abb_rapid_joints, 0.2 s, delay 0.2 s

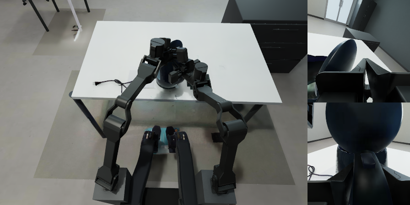R joints 13 116 77 31 -20 -3, 564 -61 202, 83 54 -12, 55 -84 2, 32. L joints -25 122 114 -4 15 -22, 564 -59 306, 76 -63 -19, -52 -75 42, 0. Camera -119 40 900, 53 2 -85, 2 -100 -1
T_ROB_R: MoveAbsJ [12.7,115.6,76.9,31.4,-20.4,-3.4], vmax, fine, tool0;
T_ROB_R: g_MoveTo 32.0;
T_ROB_L: MoveAbsJ [-24.7,122.1,114.2,-3.6,14.6,-22.0], vmax, fine, tool0;
T_ROB_L: g_MoveTo 0.0;

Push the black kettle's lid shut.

T_ROB_R: MoveAbsJ [12.8,115.7,77.3,29.9,-20.3,-3.7], vmax, fine, tool0;
T_ROB_R: g_MoveTo 0.0;
T_ROB_L: MoveAbsJ [-22.1,125.5,117.8,-3.2,17.2,-21.0], vmax, fine, tool0;
